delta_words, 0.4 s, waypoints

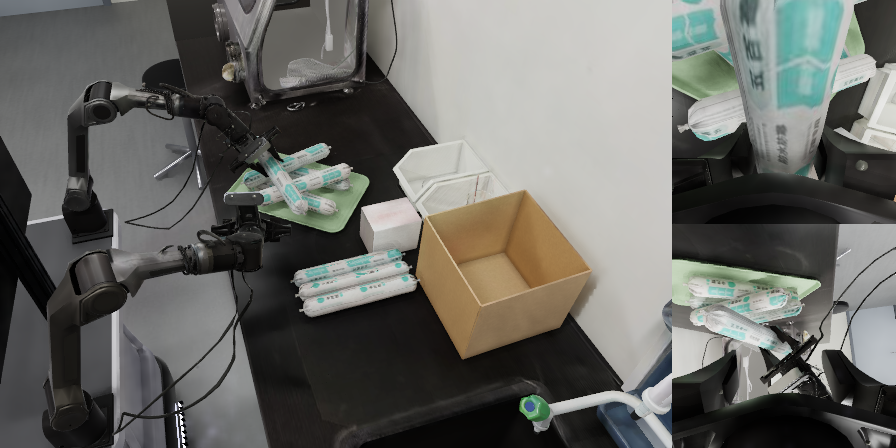R -184 826 847, -10 48 87, -99 -8 -7, 68. L -169 889 1130, 57 82 3, 76 -54 36, 39. Camera 1039, 0 70 71, 100 0 0

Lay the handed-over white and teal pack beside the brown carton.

R down 1 tipaway 0 open 1 L right 1 up 43 near 62 tipaway 13 cw 16 tipright 11 close 12
